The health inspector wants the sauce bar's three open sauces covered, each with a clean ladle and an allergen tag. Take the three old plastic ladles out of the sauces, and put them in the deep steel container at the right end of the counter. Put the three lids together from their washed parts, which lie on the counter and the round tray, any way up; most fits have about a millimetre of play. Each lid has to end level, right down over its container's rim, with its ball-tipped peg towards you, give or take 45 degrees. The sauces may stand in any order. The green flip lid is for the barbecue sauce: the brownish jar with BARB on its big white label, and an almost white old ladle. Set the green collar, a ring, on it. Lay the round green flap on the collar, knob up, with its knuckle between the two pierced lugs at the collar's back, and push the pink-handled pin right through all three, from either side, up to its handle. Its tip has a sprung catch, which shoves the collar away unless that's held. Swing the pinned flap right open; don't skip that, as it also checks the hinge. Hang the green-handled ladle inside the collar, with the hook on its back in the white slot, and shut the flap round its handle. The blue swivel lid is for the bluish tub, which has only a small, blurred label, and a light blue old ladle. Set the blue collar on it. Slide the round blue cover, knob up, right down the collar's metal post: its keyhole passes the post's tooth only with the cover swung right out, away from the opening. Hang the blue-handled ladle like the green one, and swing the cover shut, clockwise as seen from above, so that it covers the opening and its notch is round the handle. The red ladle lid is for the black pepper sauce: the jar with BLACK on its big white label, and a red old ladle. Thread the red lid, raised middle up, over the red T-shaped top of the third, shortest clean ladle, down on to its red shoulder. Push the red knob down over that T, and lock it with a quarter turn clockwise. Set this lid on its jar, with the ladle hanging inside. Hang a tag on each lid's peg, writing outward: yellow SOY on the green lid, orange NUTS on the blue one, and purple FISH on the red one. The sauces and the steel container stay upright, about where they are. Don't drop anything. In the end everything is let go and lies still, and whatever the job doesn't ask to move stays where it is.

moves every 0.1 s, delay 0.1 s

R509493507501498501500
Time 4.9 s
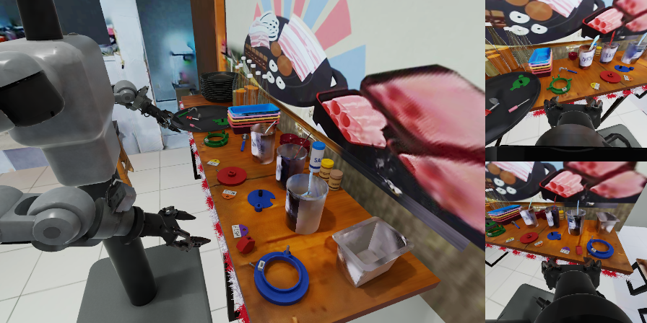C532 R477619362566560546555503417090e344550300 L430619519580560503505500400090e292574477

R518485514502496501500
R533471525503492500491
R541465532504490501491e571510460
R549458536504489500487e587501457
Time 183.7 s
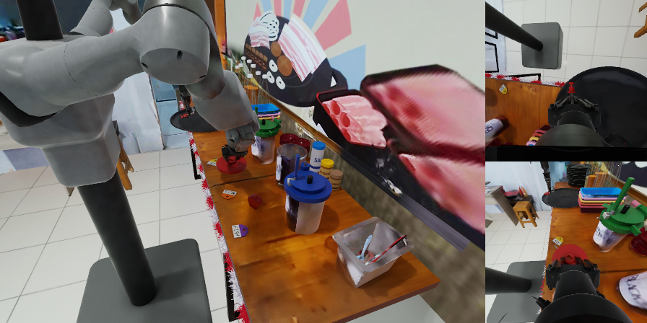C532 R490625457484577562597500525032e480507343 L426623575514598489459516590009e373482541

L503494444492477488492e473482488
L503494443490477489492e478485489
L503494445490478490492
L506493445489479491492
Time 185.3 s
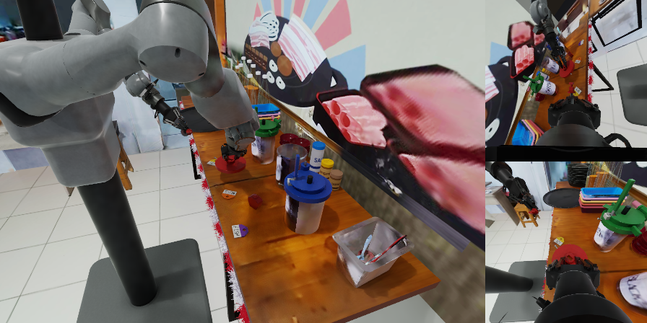C532 R489621456482577561596501527032e478503342 L447610488576556468435563457009e343501546

R501438501500495499490 L519491452473495497492
R503428503502494499490 L520492455473497497492
R502428501501492499490e484475486 L521492455473499497492
R502434500501487498490e488480494 L523493458474501497492
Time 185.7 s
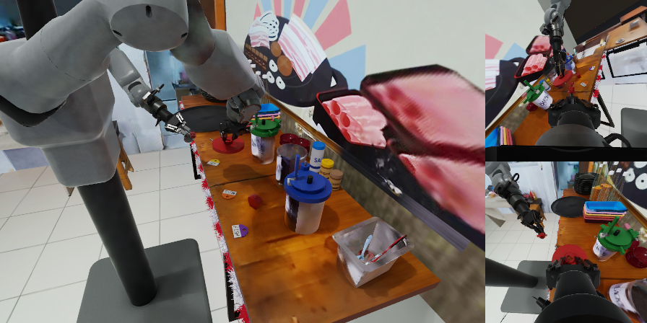C532 R487596455475577558593503536032e473493339 L455606468580537452440543433009e341526550

R501439501502483498490 L525493458474503497492
R500458500500481498490 L527494461474505497492
R499472500500479498490 L528493462474506497492
R498493500500482499490 L527495468477506498492e509574474
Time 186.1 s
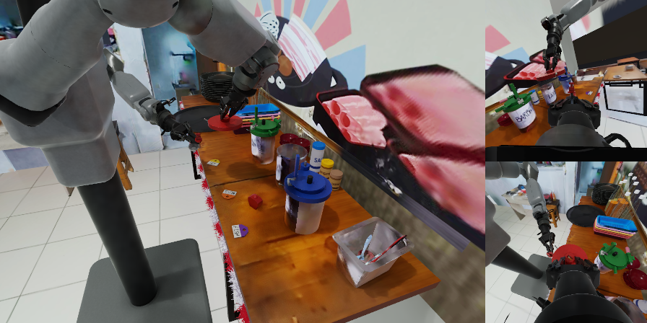C532 R486578454462577552581501558032e471488340 L463603451577514438436521426009e342552547

R499509501499487499490 L525497470480507498492e512566471
R498518500499493500490 L520498481485504498492
R499519501500497500490 L515500488490503499492
R500512500 L506502494495502500492
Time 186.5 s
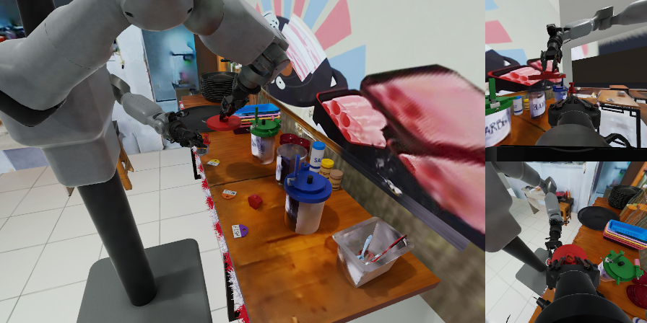C532 R485581454455577545571500571032e474490346 L472600438570493429429502430009e347576537

R500506500 L503502499
R501502500 L500502500
R501502500
R501502500
R501502500
R501502500
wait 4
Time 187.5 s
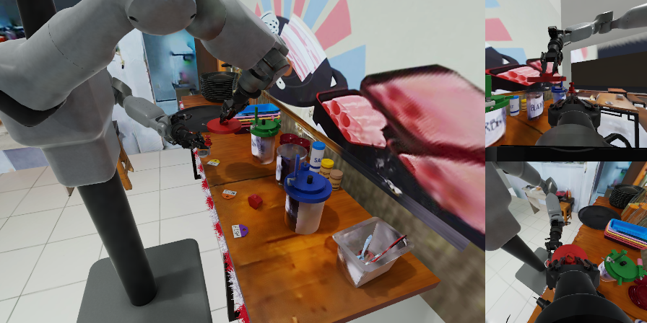C532 R485582454455577545571500571032e474490346 L473600438570492429429501430009e348579536

R493500492
R485501485501500500490
R479499478502500501490
R477498474
R477498475502501501490
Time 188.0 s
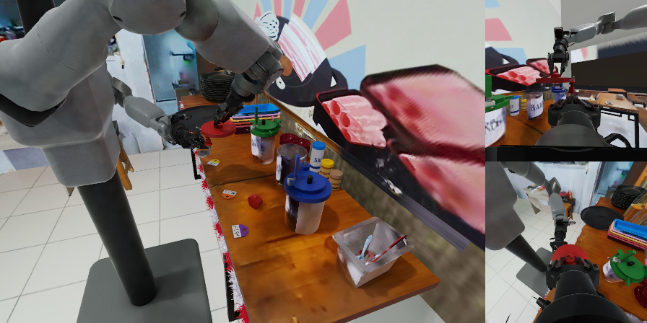C532 R478583447454576546570500571032e471490338 L473600438570492429429501430009e348579536

R478498477
R485501483502501501490
R492502490
R497501496
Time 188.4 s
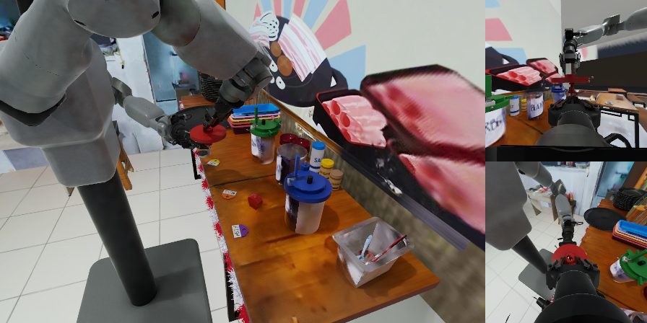C532 R472584441454575547571499570032e468490330 L473600438570492429429501430009e348579536

R498499499
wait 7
R501502500
R501505500500499500490
R501505500
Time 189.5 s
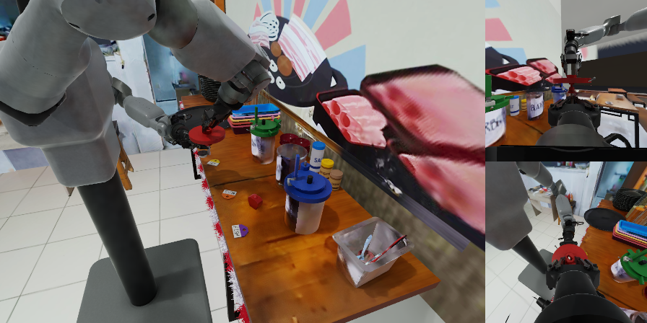C532 R471584440454575548571498571032e467491328 L473600438570492429429501430009e348579536

R500505500
R500506500
R500508500
R499508500
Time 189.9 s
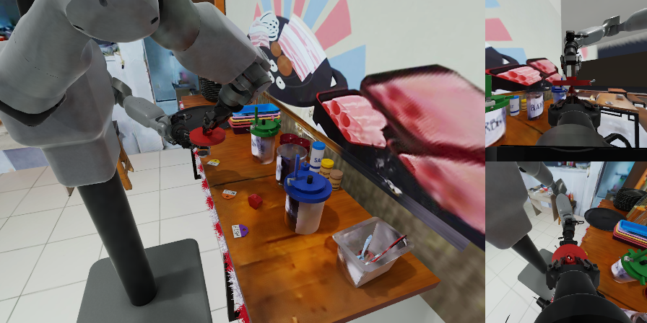C532 R471586440454575548571499571032e468491329 L473600438570492429429501430009e348579536

R499508500
R499508500
R499508500
R499508500
